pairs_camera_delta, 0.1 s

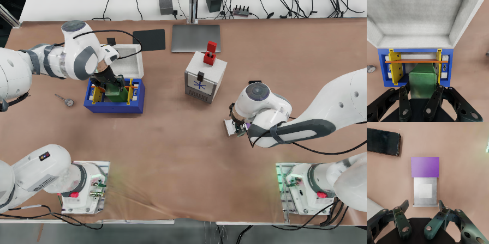R 250 12 908, 3 32 95, 20 93 -31, 85. L -332 -155 874, 0 40 92, 100 0 0, 65. Camera 933, -2 -31 -95

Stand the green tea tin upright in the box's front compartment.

R: position x=+0 y=+0 z=+0 grip=-1 | L: position x=+9 y=+1 z=+16 rotation rx=+2.0 ry=+0.4 rz=-0.7 grip=-40
